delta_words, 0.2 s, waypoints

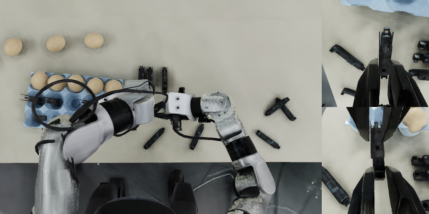R 32 823 130, -86 50 -1, -1 1 100, 13. L -7 796 127, 0 100 -4, -3 4 100, 13. Camera 864, 6 98 17, 100 -6 0

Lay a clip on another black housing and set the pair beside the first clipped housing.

R right 0 tipaway 0 close 13 L down 4 away 4 tipaway 0 close 13
